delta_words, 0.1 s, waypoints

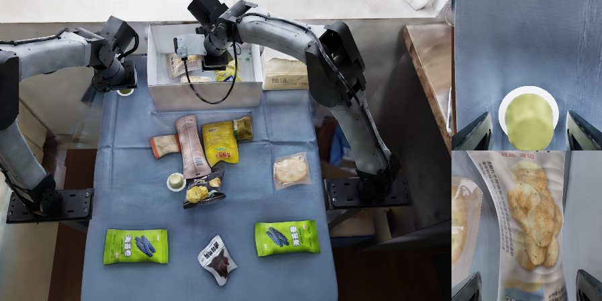R -59 801 615, -34 89 30, -16 -37 92, 70. L -288 837 544, -3 97 25, 99 0 12, 55. Camera 860, 0 92 38, 100 0 0

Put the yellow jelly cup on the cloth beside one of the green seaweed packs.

R left 4 up 9 away 3 tipaway 0 close 1 L right 1 away 1 tipaway 0 close 5
